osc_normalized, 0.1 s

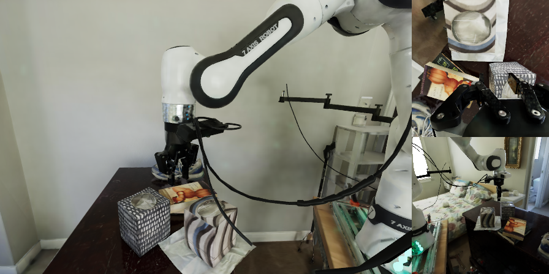R 568 137 210, 0 0 -100, 34 94 0, 49. Camera 327 574 477, 34 -90 -27, -93 -36 5

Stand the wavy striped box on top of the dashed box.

[-0.109, -0.065, -0.049, 0.000, 0.000, 0.000, -0.20]
